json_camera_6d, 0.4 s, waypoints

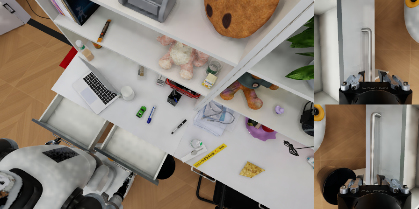R -175 485 1161, 31 -37 88, 36 -81 -47, 33. L -701 258 1215, 29 -37 88, -37 81 46, 34. Camera 1167, 0 -24 -97
{"right": {"position": [-0.175, 0.485, 1.161], "rotation": [-0.882, -0.458, 0.116, 0.358, -0.808, -0.468], "gripper": 0.033}, "left": {"position": [-0.701, 0.258, 1.215], "rotation": [0.882, 0.460, -0.101, -0.367, 0.807, 0.463], "gripper": 0.034}}

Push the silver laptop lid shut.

{"right": {"position": [-0.184, 0.501, 1.092], "rotation": [-0.882, -0.458, 0.114, 0.360, -0.808, -0.466], "gripper": 0.034}, "left": {"position": [-0.718, 0.268, 1.146], "rotation": [0.883, 0.458, -0.105, -0.366, 0.810, 0.458], "gripper": 0.034}}
